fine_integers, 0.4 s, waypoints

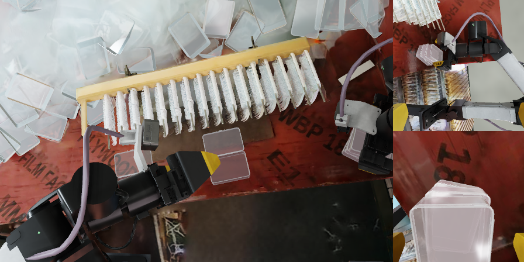R 276 -252 71, 5 13 -99, 96 -29 1, 94. L 159 67 288, 45 -85 -28, -7 -35 93, 93. Camera -4 -4 933, 32 12 -94, 4 -99 -12
27614,-25235,7097,-24608,-18267,-1816,9368,15947,6674,28820,18689,2468,4987,9338

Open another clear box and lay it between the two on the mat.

27631,-24624,6636,-24363,-18059,-1922,9393,15933,6663,28826,18689,2453,4996,9360
